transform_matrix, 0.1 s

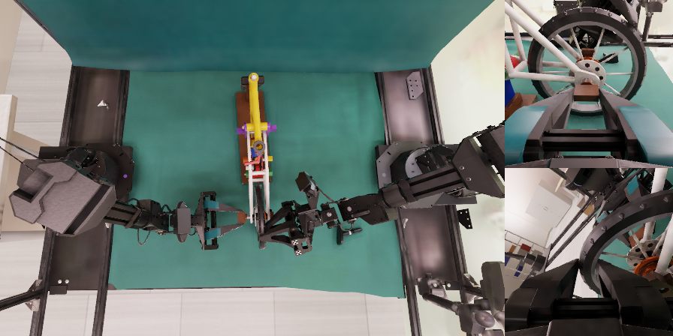R -168 -14 146, -27 95 -18, 61 2 -80, 17. L -126 49 86, 7 -100 1, -100 -7 -1, 27. Camera -150 25 793, 22 -2 -97, 0 -100 2
right matrix: 0.750 0.606 -0.265 -0.168 0.317 0.023 0.948 -0.014 0.581 -0.795 -0.175 0.146; gripper: 0.017
left matrix: -0.013 -0.998 0.066 -0.126 0.011 -0.066 -0.998 0.049 1.000 -0.012 0.012 0.086; gripper: 0.027

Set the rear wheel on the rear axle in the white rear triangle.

right matrix: 0.749 0.607 -0.267 -0.168 0.318 0.024 0.948 -0.014 0.581 -0.795 -0.175 0.145; gripper: 0.000
left matrix: -0.017 -0.998 0.061 -0.126 0.015 -0.061 -0.998 0.046 1.000 -0.016 0.016 0.087; gripper: 0.000
